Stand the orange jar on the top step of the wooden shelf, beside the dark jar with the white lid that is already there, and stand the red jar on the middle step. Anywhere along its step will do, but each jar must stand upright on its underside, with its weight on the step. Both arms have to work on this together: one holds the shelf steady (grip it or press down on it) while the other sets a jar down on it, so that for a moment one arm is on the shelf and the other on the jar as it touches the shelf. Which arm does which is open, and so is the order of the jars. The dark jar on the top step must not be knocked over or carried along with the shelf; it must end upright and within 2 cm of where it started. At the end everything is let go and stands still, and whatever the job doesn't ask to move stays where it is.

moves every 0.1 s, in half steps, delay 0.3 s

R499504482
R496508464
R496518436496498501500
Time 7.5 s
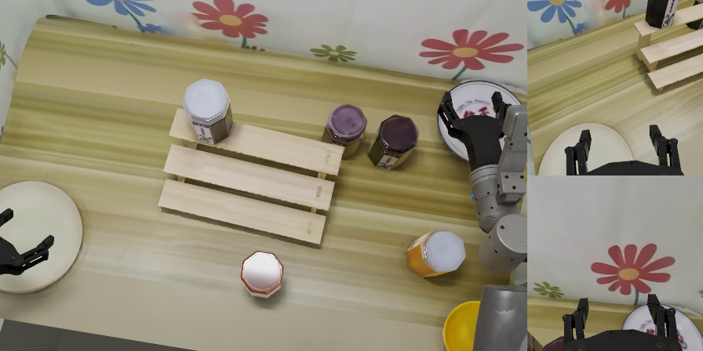C574 R581707341500526597600499500072e574705196 L409712287541558570586501448072e417685169

R495522414494498501500
R495528391492496499500
R491532380490494500500
R493536376488496500500
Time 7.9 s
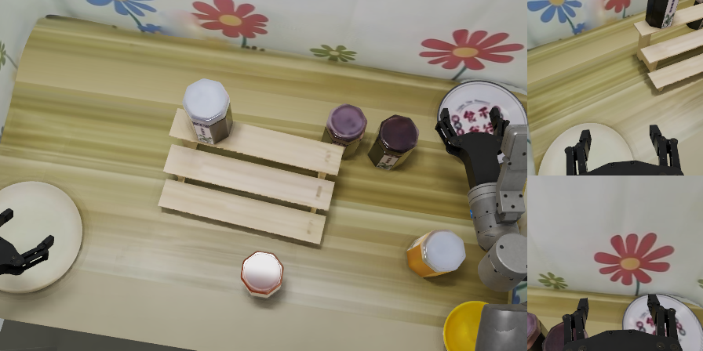C574 R580710329499527596600500501072e573704185 L409712287541558570586501448072e417685169

R491536376488496500500
R491536376490494500500
R492538374488494500500
R497544375488496498500
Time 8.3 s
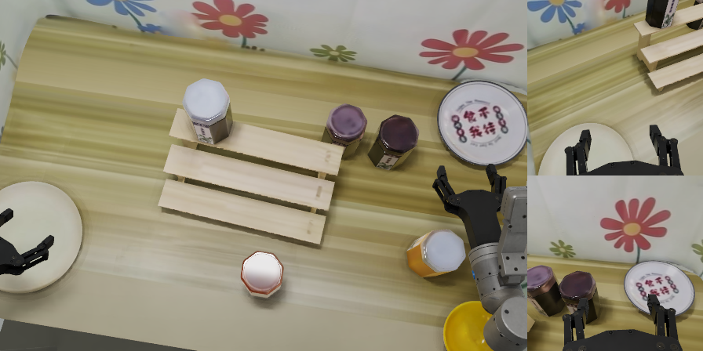C574 R578715309496533594600500504072e573698166 L409712287541558570586501448072e417685169

R497546377490496498500
R499550393490496500500e495420428
R504550408492498501500e496434446
R504540437
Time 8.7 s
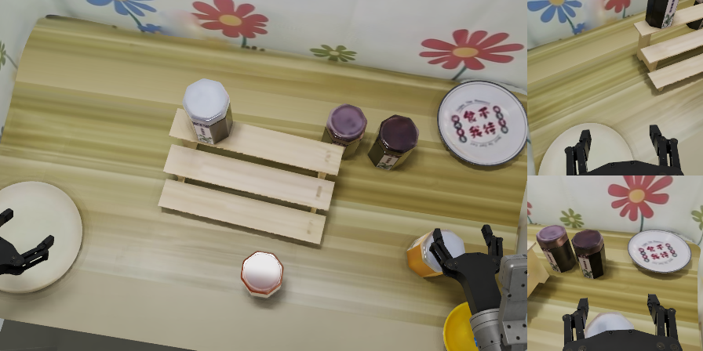C574 R577722285493538592600500508072e571685145 L409712287541558570586501448072e417685169

R505532455
R503514479
R503508491
hold
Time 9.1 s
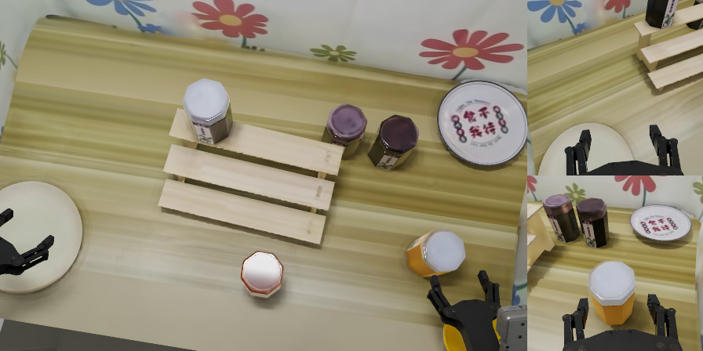C574 R577730269491542591600500510072e569673135 L409712287541558570586501448072e417685169

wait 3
R497514505
R489528508
R485542521500502500500
R487550530500504500500
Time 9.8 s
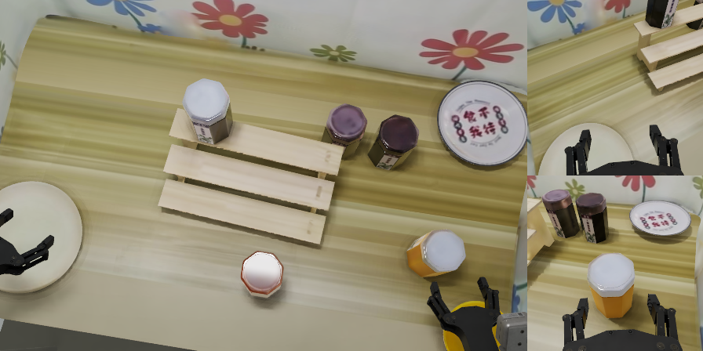C574 R577732267491542590600500510072e569673135 L409712287541558570586501448072e417685169

R489540536
R492526538
R495518533
R496514527
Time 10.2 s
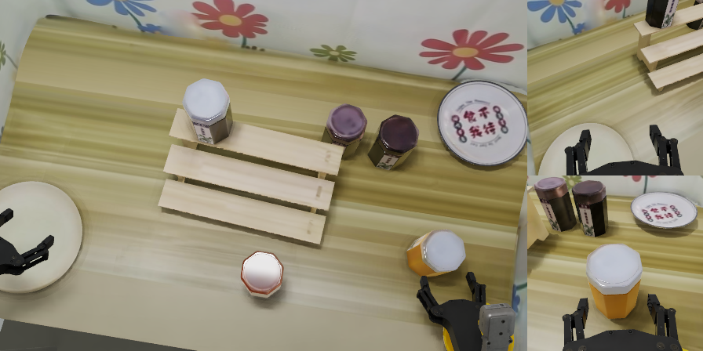C574 R575740271493543590600500508072e568678139 L409712287541558570586501448072e417685169

R498512525
R498512525
R497510523
R497510519
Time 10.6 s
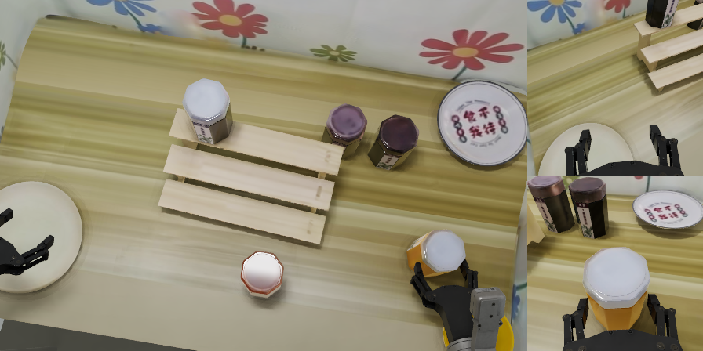C574 R574744277493542590600500508072e568684144 L409712287541558570586501448072e417685169

R498506512
R497504507
R498502502500500500484
R498500500500500500484
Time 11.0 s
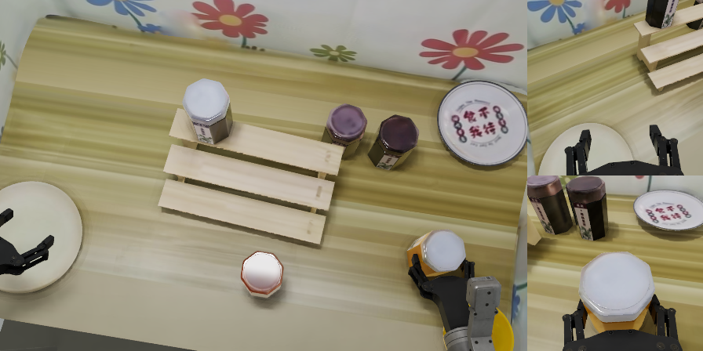C574 R574746281493542590600500508072e569687147 L409712287541558570586501448072e417685169

R498500502500500500488
R498500502500500500488
R498500502500500500488
hold
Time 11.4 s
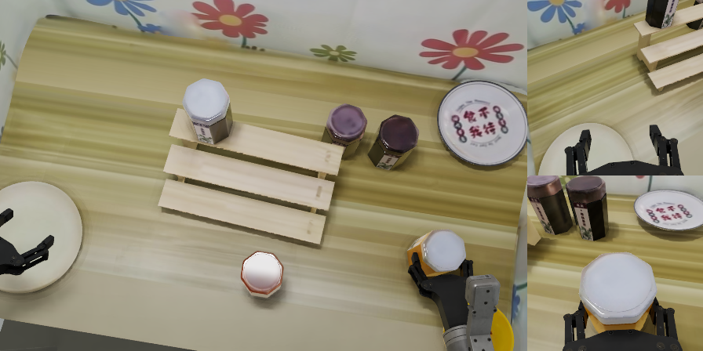C574 R574746281493542590600500508070e568687147 L409712287541558570586501448072e417685169

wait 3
R498482500 L513506504500500500460
R494464503 L524512508500498500460
R480432515502498500490 L547520515498496500460e504494489
R468408529504494499490 L562524521498496500460e507496491
R444398543506488499490 L584534521494496501470
R429398552506484499490 L593538528494492501486
